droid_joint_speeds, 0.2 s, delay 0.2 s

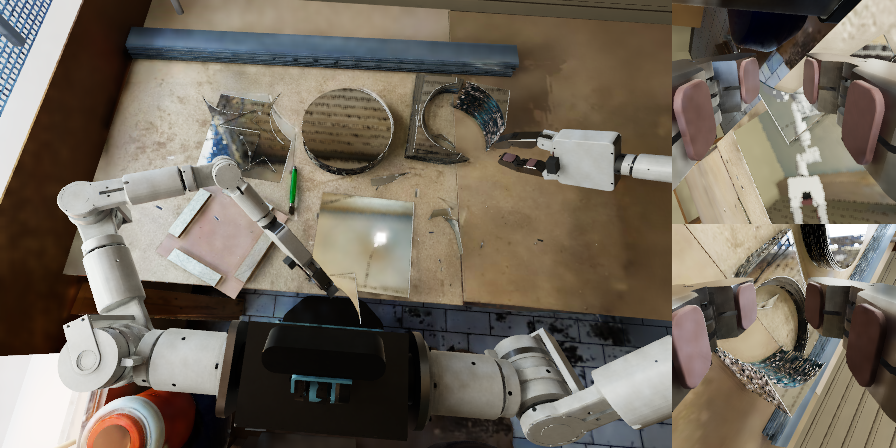R joints 50 53 -76 -63 12 -61 11, 623 -458 198, 44 63 -64, 40 50 77, 51. L joints -3 59 14 -97 40 -62 -9, 204 20 35, -47 -58 -67, 45 50 -74, 51. Camera 68 -9 1088, 31 2 -95, 8 -100 1

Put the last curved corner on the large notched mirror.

[0.00, 0.00, 0.00, 0.00, 0.00, 0.00, 0.00, 0.50, -0.37, -0.09, -0.06, -0.17, 0.04, -0.21, -0.30, 0.50]
